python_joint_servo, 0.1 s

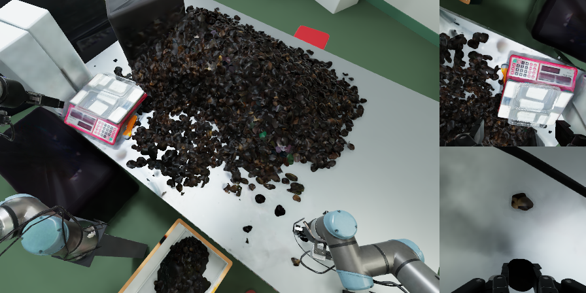R joints 113 -102 145 -132 -90 27, 222 -315 63, 0 0 -100, 6 100 0, 31. L joints 73 -126 112 -103 -83 -15, 373 617 428, 46 -1 -89, 0 100 -1, 88. Camera 58 -15 1018, 44 10 -89, 23 -97 0
right.servo_j([1.976, -1.782, 2.523, -2.309, -1.572, 0.464])
right.gripper.move(0.031)
left.servo_j([1.278, -2.202, 1.954, -1.793, -1.444, -0.260])
left.gripper.move(0.088)

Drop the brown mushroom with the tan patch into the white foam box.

right.servo_j([2.153, -1.662, 2.444, -2.351, -1.571, 0.640])
right.gripper.move(0.030)
